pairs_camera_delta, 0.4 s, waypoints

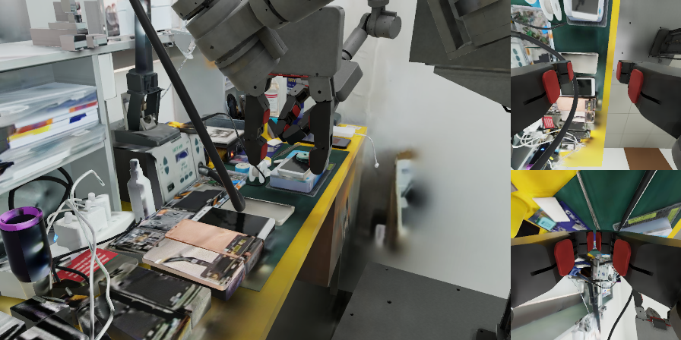R 85 -94 1203, -58 80 -16, 63 32 -71, 22. L 64 -20 822, 1 92 39, 92 15 -37, 106. Camera 438, 0 -92 -39

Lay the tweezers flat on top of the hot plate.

R: position x=-1 y=+3 z=+1 rotation rx=+0.0 ry=+0.2 rz=-0.1 grip=-4 | L: position x=+3 y=-1 z=+0 rotation rx=+0.1 ry=+0.1 rz=+0.0 grip=-1
